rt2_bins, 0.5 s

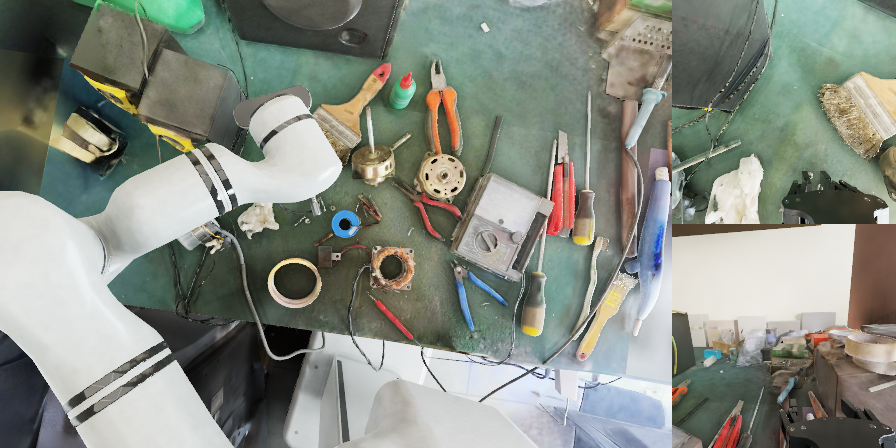R 421 -330 148, 93 24 -27, 25 -97 0, 64. L 310 304 30, 0 1 -100, 57 -82 -1, 20. Camera 235 240 692, 5 0 -100, 31 -95 2

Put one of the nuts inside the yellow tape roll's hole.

0 128 128 128 128 128 128 0 127 128 123 128 128 128 170
